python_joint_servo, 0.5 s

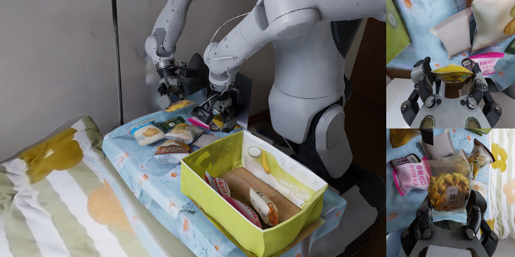R joints -31 -8 -4 -98 -85 -27 -26, 304 -274 92, 18 70 -69, 95 7 32, 83. L joints -10 -108 39 -85 -123 43 21, 240 -106 81, 0 -3 -100, 17 -99 3, 88. Camera 847 598 711, -48 -67 -57, -81 58 0
right.servo_j([-0.548, -0.142, -0.071, -1.716, -1.488, -0.479, -0.453])
right.gripper.move(0.083)
left.servo_j([-0.175, -1.887, 0.682, -1.485, -2.141, 0.758, 0.364])
left.gripper.move(0.088)

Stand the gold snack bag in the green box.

right.servo_j([-0.615, -0.092, -0.092, -1.846, -1.388, -0.178, -0.360])
right.gripper.move(0.081)
left.servo_j([-0.346, -1.857, 0.633, -1.604, -2.150, 0.785, 0.465])
left.gripper.move(0.086)
